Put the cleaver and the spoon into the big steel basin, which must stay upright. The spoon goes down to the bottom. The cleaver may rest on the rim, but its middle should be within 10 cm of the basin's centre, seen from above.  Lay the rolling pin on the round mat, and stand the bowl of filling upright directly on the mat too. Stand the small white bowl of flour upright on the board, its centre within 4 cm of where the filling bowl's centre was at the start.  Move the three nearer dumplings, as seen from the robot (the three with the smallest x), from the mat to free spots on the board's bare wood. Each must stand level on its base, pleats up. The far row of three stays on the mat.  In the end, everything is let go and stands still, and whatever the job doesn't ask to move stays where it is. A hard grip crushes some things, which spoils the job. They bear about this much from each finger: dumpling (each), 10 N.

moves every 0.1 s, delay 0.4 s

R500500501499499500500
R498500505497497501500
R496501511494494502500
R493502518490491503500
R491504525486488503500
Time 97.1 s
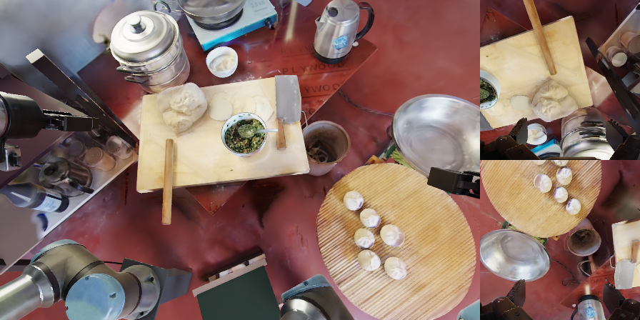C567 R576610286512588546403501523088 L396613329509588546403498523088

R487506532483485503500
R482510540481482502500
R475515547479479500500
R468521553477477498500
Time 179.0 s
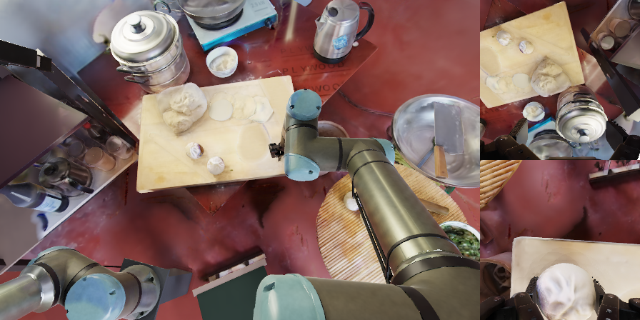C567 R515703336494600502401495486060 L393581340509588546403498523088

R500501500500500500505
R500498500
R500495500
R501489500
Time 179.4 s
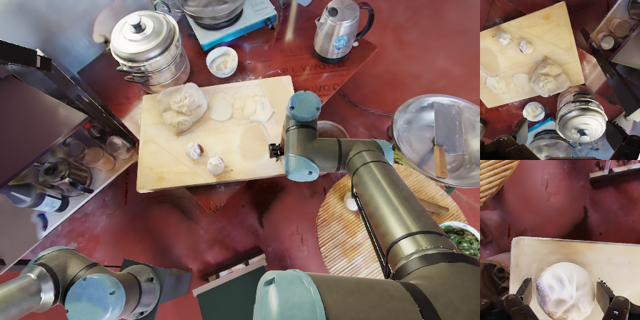C567 R515705336494600502401495486077 L393581340509588546403498523088

R501485500
R501482500
R501482500
R501482501500500500508
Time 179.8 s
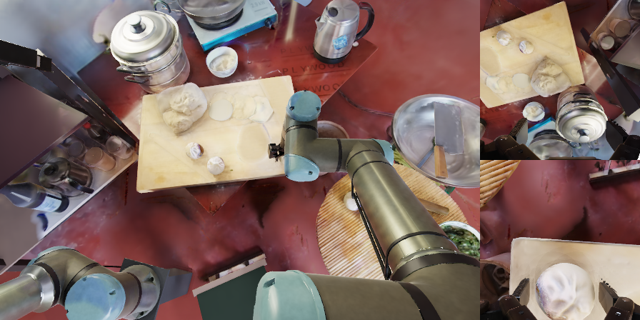C567 R515704336494600501401495486080 L393581340509588546403498523088

R502482501500500500508
R501489501500500500507
R501494500
hold
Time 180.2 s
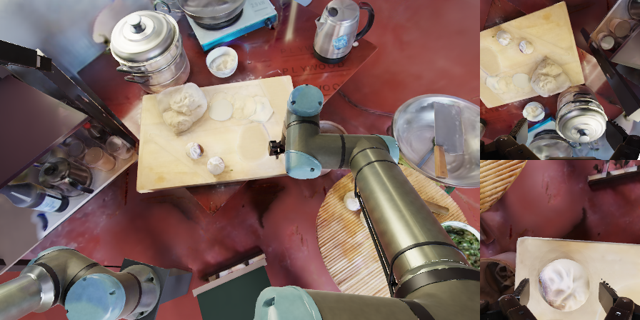C567 R515698336494600501401495486080 L393581340509588546403498523088

hold
hold
R512488501502502501500
R544461500505505502500
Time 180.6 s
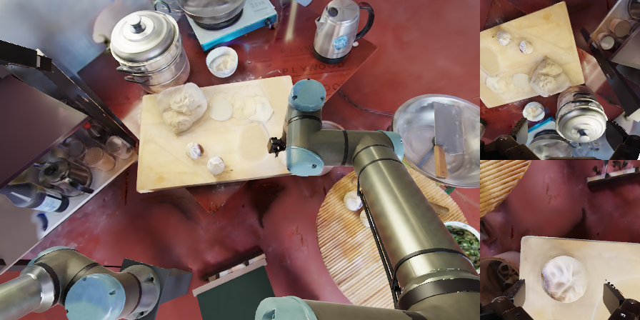C567 R515695336494600501401495486087 L393581340509588546403498523088

R580430493510509504500
R599412482513511504500
R591417474513511503500
R562442476509508501500
R528474487504504500500
R506495496
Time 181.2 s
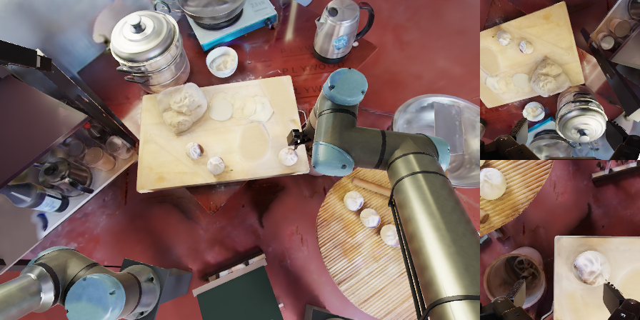C567 R534678335492599510401492493087 L393581340509588546403498523088

hold
hold
hold
L502501503
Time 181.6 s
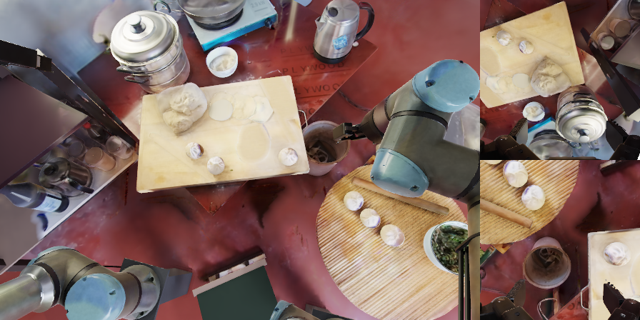C567 R554659328492597521400491501087 L393581340509588546403498523088

L509503514499503502500
L518508531498506504500
L528514549496510506500
L537522562495512507500
L546531573494514508500
L553543581494516509500
L558557587493518509500
